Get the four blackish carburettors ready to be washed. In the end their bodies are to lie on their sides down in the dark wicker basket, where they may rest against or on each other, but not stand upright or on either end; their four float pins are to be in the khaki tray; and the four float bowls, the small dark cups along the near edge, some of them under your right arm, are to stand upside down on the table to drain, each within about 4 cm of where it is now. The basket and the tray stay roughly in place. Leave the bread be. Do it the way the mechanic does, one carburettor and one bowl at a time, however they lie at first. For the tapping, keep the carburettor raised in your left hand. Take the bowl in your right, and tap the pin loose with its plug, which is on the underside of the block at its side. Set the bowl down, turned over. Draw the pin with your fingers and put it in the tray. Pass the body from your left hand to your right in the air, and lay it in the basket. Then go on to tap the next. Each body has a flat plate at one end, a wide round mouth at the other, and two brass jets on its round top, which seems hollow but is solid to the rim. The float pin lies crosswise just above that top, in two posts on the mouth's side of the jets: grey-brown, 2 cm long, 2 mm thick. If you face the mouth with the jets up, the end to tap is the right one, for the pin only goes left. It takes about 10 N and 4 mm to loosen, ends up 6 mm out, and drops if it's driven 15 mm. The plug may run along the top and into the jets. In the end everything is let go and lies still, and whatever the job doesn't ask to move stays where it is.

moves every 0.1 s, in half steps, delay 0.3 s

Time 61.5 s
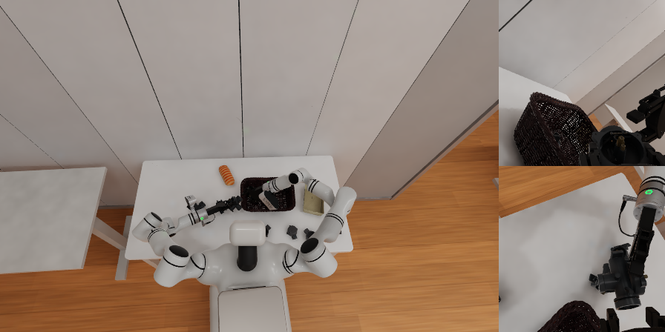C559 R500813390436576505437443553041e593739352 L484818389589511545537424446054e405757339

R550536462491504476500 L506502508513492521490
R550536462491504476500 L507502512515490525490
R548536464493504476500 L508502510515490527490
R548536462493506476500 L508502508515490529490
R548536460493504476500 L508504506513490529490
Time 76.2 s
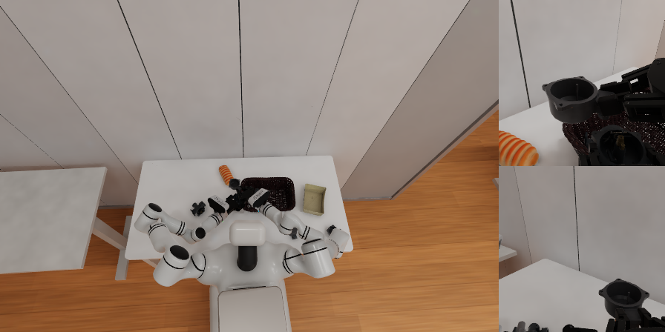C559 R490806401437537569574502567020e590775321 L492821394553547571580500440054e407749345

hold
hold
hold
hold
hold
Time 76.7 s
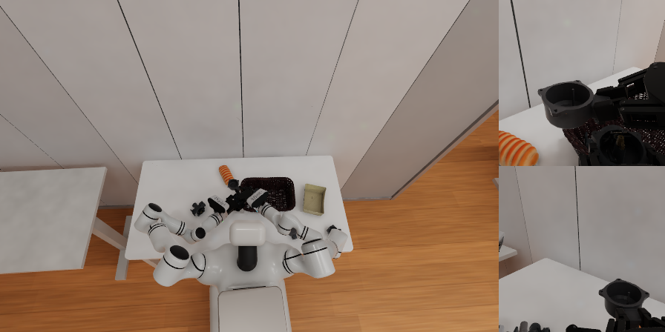C559 R489806401438537569574501567020e589777321 L492821394553547571580500440054e407749345

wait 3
R498516498502502498490
R496534496
R498536492
R502524494500502500490
R511512488
R521508481
R527504479
R529504477 L496498504
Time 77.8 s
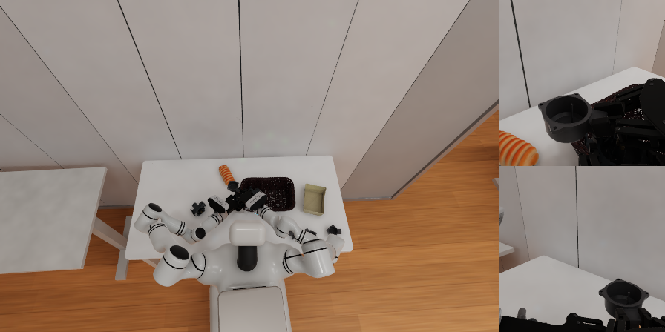C559 R488812400439536570575499566020e586779316 L492821394553547571580500440054e407749345

R519506485 L490500510
R508508494 L487500511
R496506504 L485500511
R488504509 L485500511
R483494515 L490498510
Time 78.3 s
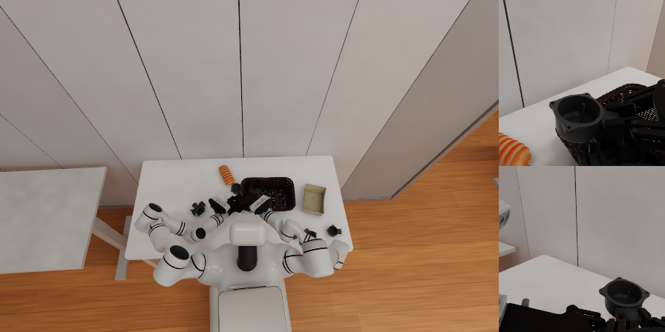C559 R492811397438536570575499566020e589779312 L494821392555547569578499438054e407749345

R483484517 L496500504
R487470515
R489458514 L508500494
R496472508 L508500494
R500490502 L506498496
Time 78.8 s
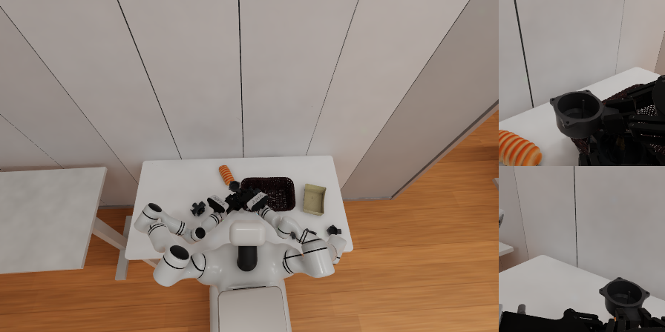C559 R489810400439537570575499566020e587779316 L491821395553546571580501440054e407749345

L504498496
L504498496
hold
hold
hold
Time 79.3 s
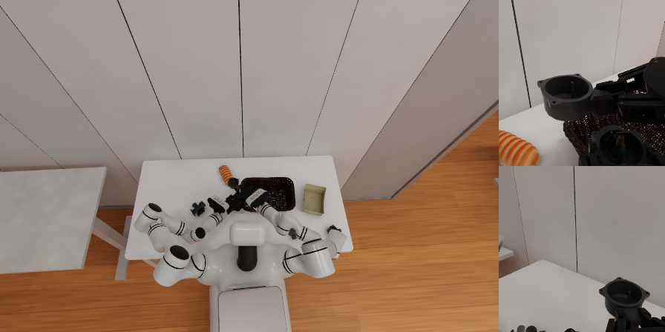C559 R489805402439537570575499566020e588777320 L492820394553547571580500440054e407749345

hold
R511490486492506510490
R521480473483510517490
R534474465479512523490
R540472464479514525490
R546490464477516525490
R548506466477516527490
R551522468477516527490
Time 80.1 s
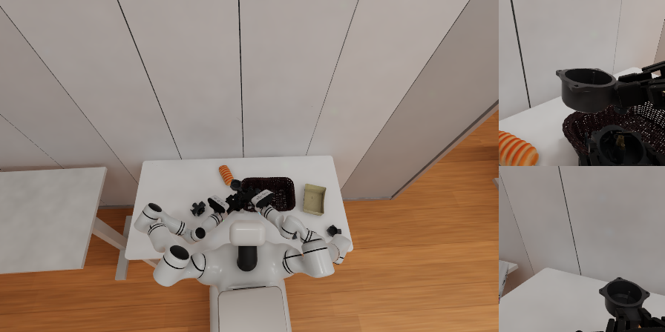C559 R493800396438537570578518560020e591777314 L492820394553546571580500440054e407749345

R551528470477516527490
R553534470475516525490
R555536470475516525490
R555536470477516525490
R553536470477516527490
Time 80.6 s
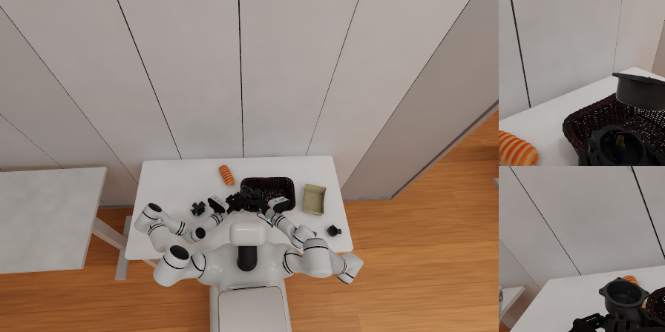C559 R504803387439536570577549542020e597774296 L492820394553547571580500440054e407749345

R553536470477516527490
R555534470477516525490
R549532472479514523490
R543528476481512521490
R525518485460524542490
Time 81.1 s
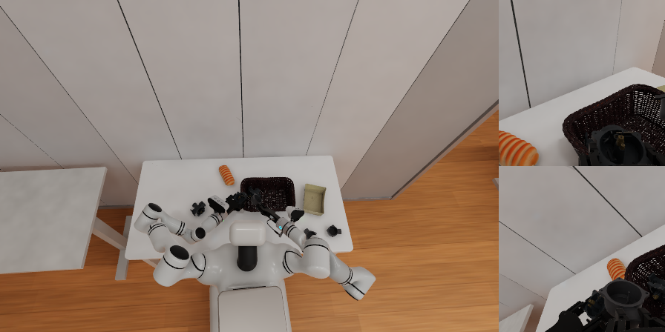C559 R517811379439536571565573519020e602766283 L492820394553547571580500440054e407749345

R510508494441536567490
R500500498437538575490
R502500500439538573490
R502500500439538573490
R500500500439538573490
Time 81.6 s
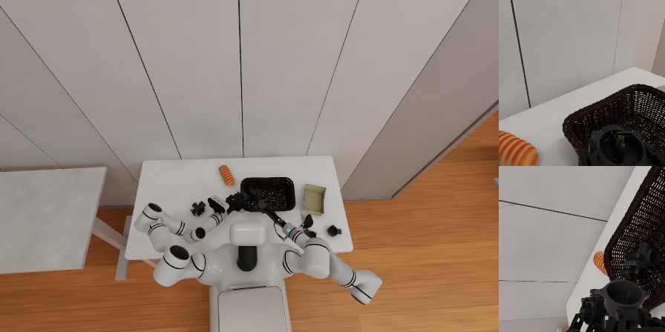C559 R523815375440536571527593475020e604761279 L492820394553547571580500440054e407749345

R502516490458524548490
R503530478479512525490e511494517
R507546470481512521490
R507550466479516525490
R506552462479516525490
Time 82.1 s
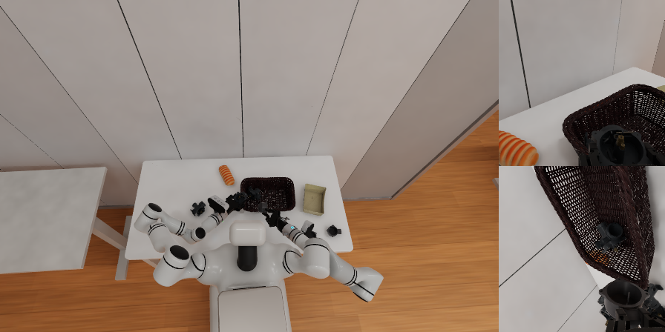C559 R523817373439536571464567435020e606760282 L492820394553547571580500440054e407749345

R504552462479514527490
R506552464479514527490e495516522
R505550466479514525490
R503550468479514525490
R501552472479514527490
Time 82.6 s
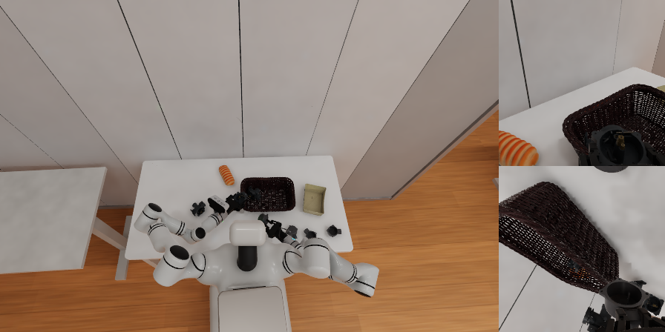C559 R524830364440536571441541430020e606762285 L492820394553547571580500440054e407749345

R501556482481514525490
R500558494481512523490e464538504
R500534500489506514490e474524491
R504530496494504504490
R509538488490506504490
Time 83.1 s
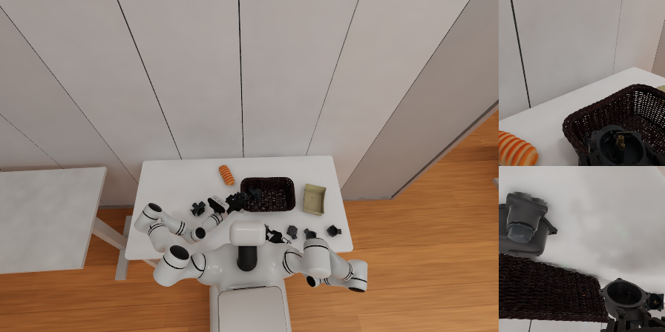C559 R525844357440536571426509434020e602768289 L492820394553547571580500440054e407749345

R506530490492504502490
R509530488490500496490
R513536485488500489490e497496480
R515536485488500489490e495496474
R513530485490500494490
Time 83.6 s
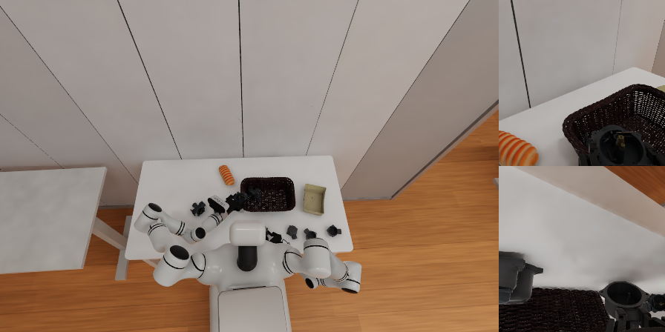C559 R525850356441537572423500436020e598772288 L492820394553547571580500440054e407749345

R509522486492500496490
R509522486492500494490
R511526486490500492490
R511528486490500492490
R509524488490500494490
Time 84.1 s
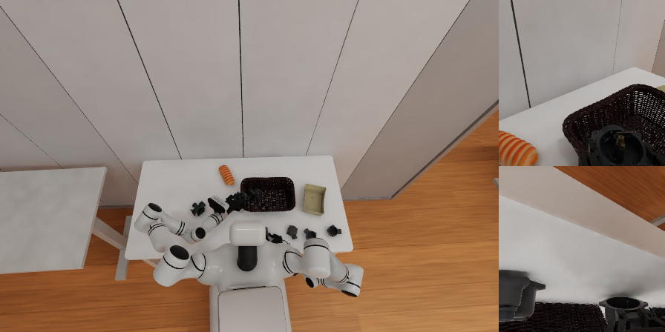C559 R526854355442543569423500436020e598771286 L492820394553547571580500440054e407749345

R509520488492502496490e495498486
R508514490e495500486
R506512490
R506512492
R506512492
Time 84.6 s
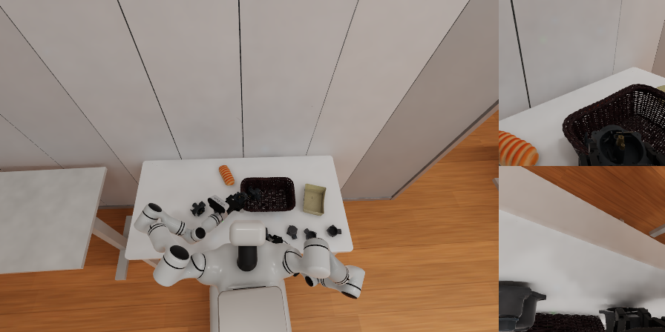C559 R527857354444548567423500436020e598771284 L492820394553547571580500440054e407749345

R506512492
R504510492
R504506496
R502504498
hold
hold
